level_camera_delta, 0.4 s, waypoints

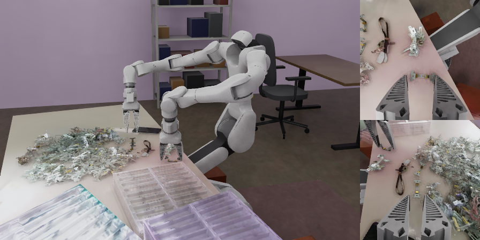R -275 759 1915, 5 90 -43, -99 0 -12, 46. L -43 802 1643, 2 97 26, 100 0 -7, 90. Camera 827, 0 34 94, 100 0 0

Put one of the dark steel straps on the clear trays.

R505523496500500499501 L505500503500509500499
